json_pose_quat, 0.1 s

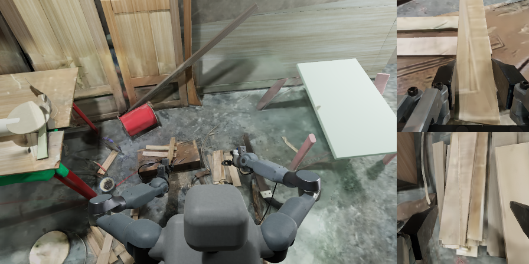R 556 -161 141, 35 30 -89, 13 -95 -28, 77. L 580 228 161, 81 -10 -58, -10 -99 3, 35. Camera -105 39 1604, 53 -1 -85, -2 -100 -1
{"right": {"position": [0.556, -0.161, 0.141], "rotation": [0.150, -0.970, -0.038, -0.187], "gripper": 0.077}, "left": {"position": [0.580, 0.228, 0.161], "rotation": [0.037, 0.887, -0.035, 0.458], "gripper": 0.035}}

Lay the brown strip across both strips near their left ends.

{"right": {"position": [0.545, -0.186, 0.120], "rotation": [0.160, -0.969, -0.039, -0.183], "gripper": 0.078}, "left": {"position": [0.592, 0.269, 0.157], "rotation": [0.033, 0.887, -0.030, 0.459], "gripper": 0.000}}
